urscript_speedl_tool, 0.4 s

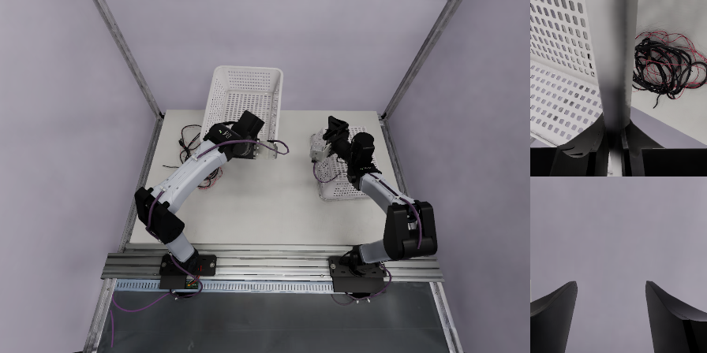R 237 710 623, -55 13 83, -9 -99 9, 60. L -101 704 527, 5 81 58, -7 58 -81, 8. Camera 972, 0 87 50, 100 0 0

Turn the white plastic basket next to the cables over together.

speedl(in_tool([0.026, 0.020, 0.017, -0.13, 0.52, -0.09]), a=5) # right
rq_move(82) # right
speedl(in_tool([0.082, 0.022, -0.014, -0.02, 0.01, 0.02]), a=5) # left
rq_move(255) # left
